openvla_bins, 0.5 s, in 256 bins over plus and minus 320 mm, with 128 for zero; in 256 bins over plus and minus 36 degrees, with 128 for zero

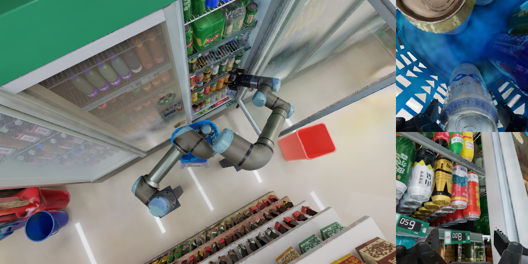R 185 -343 1268, -80 -27 53, -42 89 -19, 77. L 77 -2 1861, 4 6 100, -89 -45 6, 80. Camera 2397, 0 -21 -98

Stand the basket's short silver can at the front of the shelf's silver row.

128 128 128 128 128 128 224 128 128 128 128 128 130 74
